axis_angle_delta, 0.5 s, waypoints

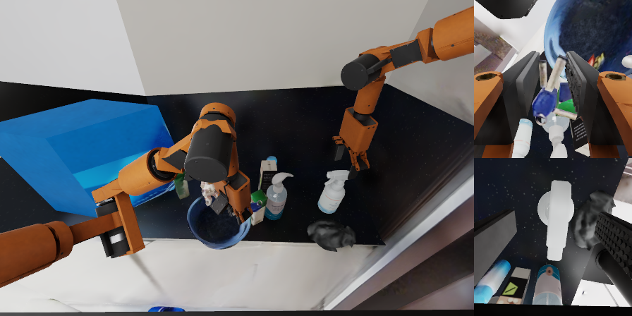R 518 -327 202, 1 -12 -99, -98 -18 1, 71. L 364 -3 192, 12 -9 -99, 74 67 3, 24. Base. Camera 57 1 701, 71 -1 -70, -1 -100 1

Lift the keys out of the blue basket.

right position: 0.0 0.0 0.0; rotation: -0.77 0.42 0.48 0.1; gripper: 7.2
left position: -0.3 -0.3 2.1; rotation: 0.04 -0.19 -0.98 10.4; gripper: 1.7
base: -0.1 0.0 -0.1
